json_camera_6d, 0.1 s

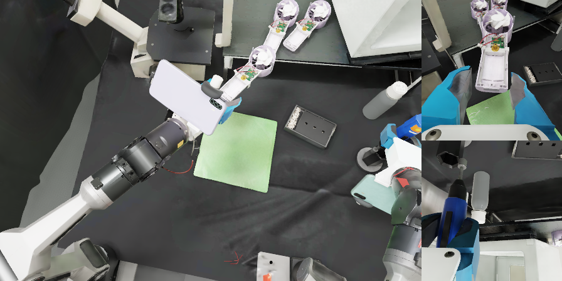R 444 -15 711, 33 -40 86, -90 -41 16, 31. L 43 -116 731, 56 -48 68, 78 59 -23, 43. Camera 881, 0 -33 -94
{"right": {"position": [0.444, -0.015, 0.711], "rotation": [-0.288, 0.820, 0.494, -0.899, -0.409, 0.156], "gripper": 0.031}, "left": {"position": [0.043, -0.116, 0.731], "rotation": [0.288, -0.653, -0.700, 0.777, 0.587, -0.228], "gripper": 0.043}}

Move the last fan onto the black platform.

{"right": {"position": [0.467, -0.015, 0.712], "rotation": [-0.321, 0.802, 0.503, -0.871, -0.459, 0.176], "gripper": 0.000}, "left": {"position": [0.056, -0.151, 0.742], "rotation": [0.263, -0.678, -0.686, 0.829, 0.523, -0.199], "gripper": 0.000}}
